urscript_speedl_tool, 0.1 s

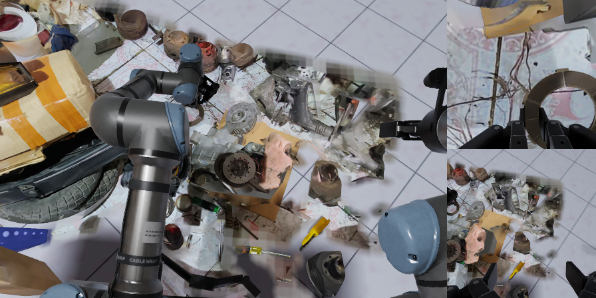R 366 614 332, 6 90 44, 100 -3 -7, 87. L -99 1242 802, 0 100 0, -57 1 -82, 21. Camera 1280, 1 90 43, 100 -1 0

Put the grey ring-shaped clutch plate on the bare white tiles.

speedl(in_tool([0.000, 0.000, 0.000, 0.00, 0.00, 0.00]), a=5) # right
rq_move(1) # right
speedl(in_tool([0.003, 0.001, 0.028, 0.00, 0.00, 0.00]), a=5) # left
rq_move(255) # left
